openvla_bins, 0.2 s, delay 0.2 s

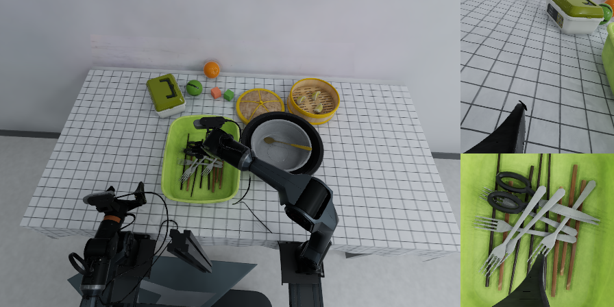R -49 -9 843, -4 11 99, 100 -5 5, 76. L -347 114 831, -2 -65 76, 98 -16 -11, 100. Camera 908, 1 -47 -88

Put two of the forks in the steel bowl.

110 136 141 108 127 165 157 128 128 128 128 128 128 255
